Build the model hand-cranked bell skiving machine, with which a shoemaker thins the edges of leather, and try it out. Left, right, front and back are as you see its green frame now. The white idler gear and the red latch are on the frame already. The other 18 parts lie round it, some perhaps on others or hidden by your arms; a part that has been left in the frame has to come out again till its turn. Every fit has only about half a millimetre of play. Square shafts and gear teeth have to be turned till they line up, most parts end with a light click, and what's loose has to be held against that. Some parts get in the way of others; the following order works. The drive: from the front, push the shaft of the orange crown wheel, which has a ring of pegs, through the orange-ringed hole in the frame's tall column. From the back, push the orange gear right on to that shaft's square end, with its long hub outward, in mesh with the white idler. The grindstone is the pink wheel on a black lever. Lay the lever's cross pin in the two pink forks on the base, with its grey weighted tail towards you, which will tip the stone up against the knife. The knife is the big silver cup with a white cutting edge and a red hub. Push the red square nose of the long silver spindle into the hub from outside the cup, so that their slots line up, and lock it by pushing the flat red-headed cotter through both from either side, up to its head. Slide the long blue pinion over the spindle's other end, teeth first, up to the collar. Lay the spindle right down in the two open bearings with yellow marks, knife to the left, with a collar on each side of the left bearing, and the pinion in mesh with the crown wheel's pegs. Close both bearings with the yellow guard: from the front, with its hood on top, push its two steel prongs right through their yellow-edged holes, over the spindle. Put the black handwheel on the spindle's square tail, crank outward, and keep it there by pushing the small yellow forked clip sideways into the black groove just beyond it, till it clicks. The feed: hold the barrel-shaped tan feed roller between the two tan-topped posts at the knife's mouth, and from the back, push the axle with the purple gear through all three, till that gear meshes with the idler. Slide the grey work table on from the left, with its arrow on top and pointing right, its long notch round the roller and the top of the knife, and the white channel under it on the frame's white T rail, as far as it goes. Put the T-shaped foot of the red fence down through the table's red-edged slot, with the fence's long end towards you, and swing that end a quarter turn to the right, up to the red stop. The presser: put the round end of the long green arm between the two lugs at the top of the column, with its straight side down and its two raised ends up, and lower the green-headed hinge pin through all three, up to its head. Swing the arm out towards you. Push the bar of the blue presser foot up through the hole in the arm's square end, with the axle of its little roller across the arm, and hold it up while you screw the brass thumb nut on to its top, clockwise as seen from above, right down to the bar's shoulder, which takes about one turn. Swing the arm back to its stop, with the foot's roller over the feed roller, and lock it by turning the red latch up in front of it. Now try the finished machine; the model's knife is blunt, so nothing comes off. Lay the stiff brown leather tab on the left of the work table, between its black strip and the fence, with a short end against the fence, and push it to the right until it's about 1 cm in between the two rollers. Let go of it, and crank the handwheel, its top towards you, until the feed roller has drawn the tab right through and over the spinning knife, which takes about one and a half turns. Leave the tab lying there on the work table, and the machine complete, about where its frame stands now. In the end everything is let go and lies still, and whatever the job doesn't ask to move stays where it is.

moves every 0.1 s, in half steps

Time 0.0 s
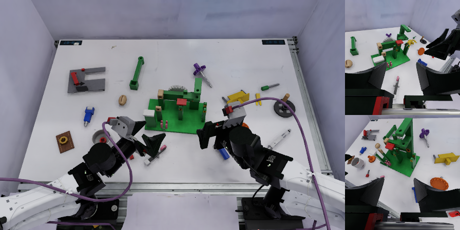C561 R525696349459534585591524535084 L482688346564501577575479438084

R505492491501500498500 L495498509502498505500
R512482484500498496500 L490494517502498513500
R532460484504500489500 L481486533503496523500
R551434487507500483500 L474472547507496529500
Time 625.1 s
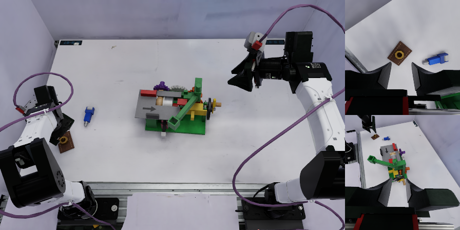C561 R540664376413534534537500593038 L389723356457587523545499589057

L488490489500496504500
L493494492
L498498495
L501504494
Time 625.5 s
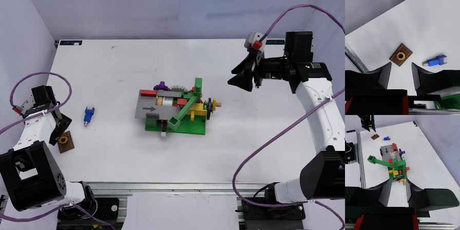C561 R540664376413534534537500593038 L387721356455586524543498590057

L503506495
L503506495
L503506495
L502504497
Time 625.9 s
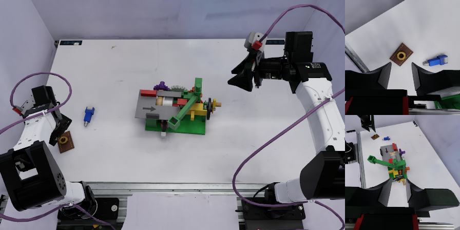C561 R540664376413534534537500593038 L387722355455586523543499590057

L502504497
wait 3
L500506500497508498500
L501510498495518497500
L503510499496520495500
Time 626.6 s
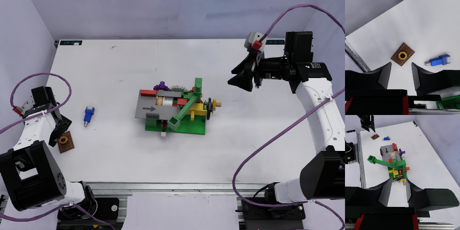C561 R540664376413534534537500593038 L387722354455587522545501589057

L506510501497518496500
L506504510502514497500
L506500515504510497500
L505498516506508497500
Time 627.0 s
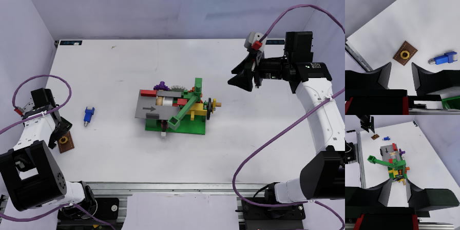C561 R540664376413534534537500593038 L387724353457588521549503587057

L505496516506506497500
L503498515506510497500
L502500513505514498500
L500506509504526500500
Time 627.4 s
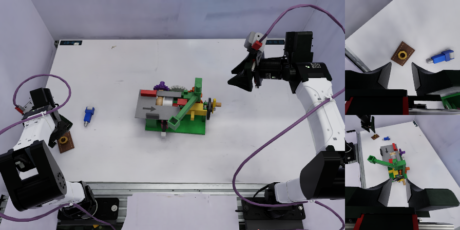C561 R540664376413534534537500593038 L388724355460588525554501584057

L499510506502538501500
L499510506502546501500
L499504513505552503500
L499500518507556504500
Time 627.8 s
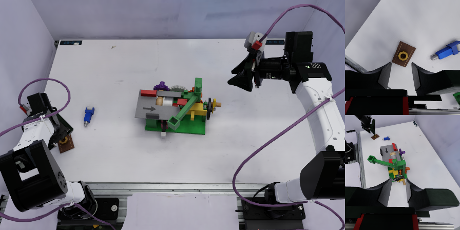C561 R540664376413534534537500593038 L387727354466589531569501573057

L501500519507558504500
L499500518507558504500
L501502519507558504500
L502504517508558502500
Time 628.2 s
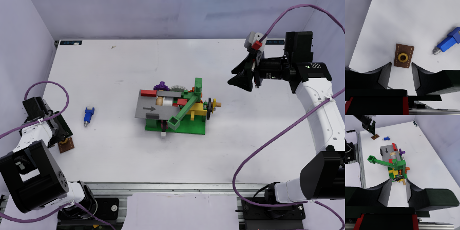C561 R540664376413534534537500593038 L387729355474588539585501553057

L502506517508558502500
L505510516506544501500
L506516515504530500500
L508520514503518499500
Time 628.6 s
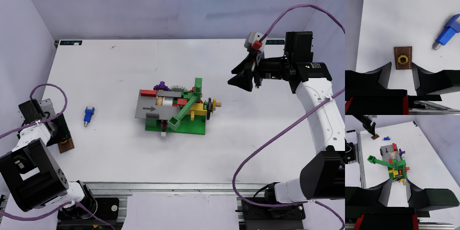C561 R540664376413534534537500593038 L387731356482587545593501536057

L508516511503510499500
L505514512503506499500
L505514512
L505514512
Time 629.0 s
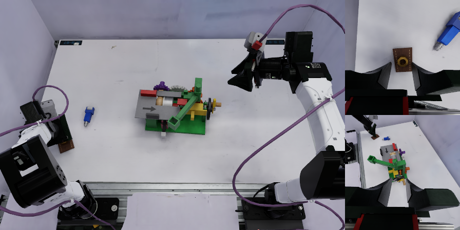C561 R540664376413534534537500593038 L387733356482587546594501534057

L509512509
L507506508
L507500508
L507500508
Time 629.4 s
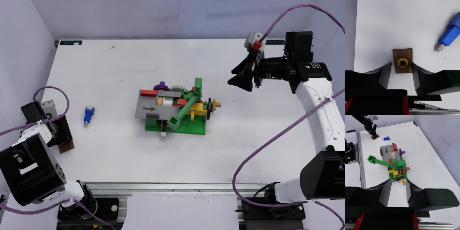C561 R540664376413534534537500593038 L386734357482587546594502534057

L508502507
L509502508
L509502505502502497460
L505502503502500497460
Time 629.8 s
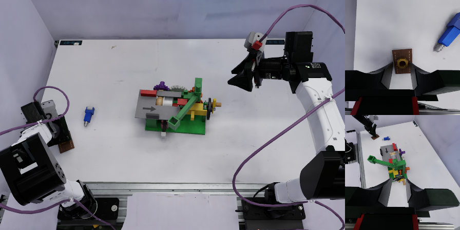C561 R540664376413534534537500593038 L387734357483587547594501533038

L505500503501500498460
L503500502501500498471
L502500501500500500471
L502500501500500500471
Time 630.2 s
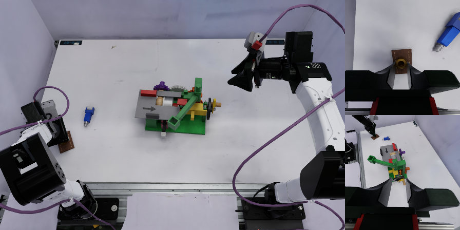C561 R540664376413534534537500593038 L387734357483587547594500533030

hold
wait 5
R497498501493502501500 L501490498
R497498501486504504500 L499482497
R494496503475510509500 L507462513504500500490
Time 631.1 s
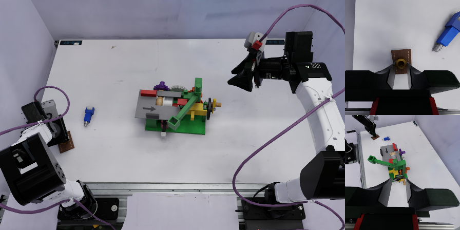C561 R540664376413534534537502593038 L387734357483587547594500533030

R491492504463514513500 L512442527508502502490
R490490506458516513500 L523428552513506505490
R489486508458514513500 L524420575521508507490
R488486505461514512500 L525422583525506509490
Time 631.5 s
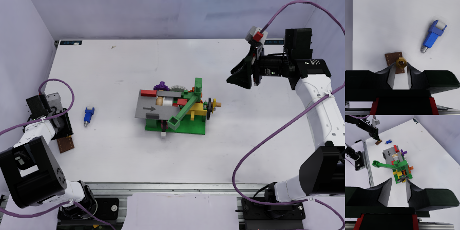C561 R539664377413535534542519589038 L393728364487585551596499527030

R489490503459514511500 L528428580526504507490
R490490501459514511500 L528428580527504508490
R491490504459514511500 L528422589534504510490
R491492504469512510500 L512428573529500509490
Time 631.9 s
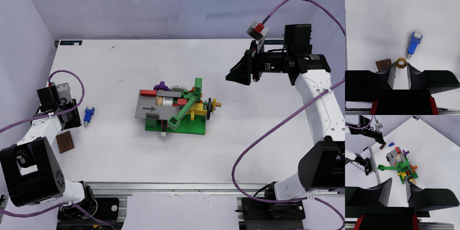C561 R538662377413535534546535582038 L402724372491581558598496520030

R492492502469512510505 L513426574532498509490
R491490504467512509505 L520422575532498509490
R490488506466512511500 L534414583535502508490
R492490507473510508500 L523420573531500506490
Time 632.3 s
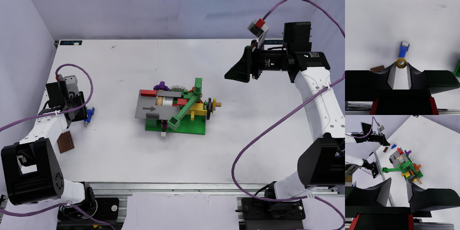C561 R538662378413535534548547574043 L409719380494576565599495515030

R491492504471510507500 L524418571532498504490
R490490506470512508500 L528418568533498502490
R489486508466514508500 L542412572533500502490
R490490506471510507500 L533418564531500501490
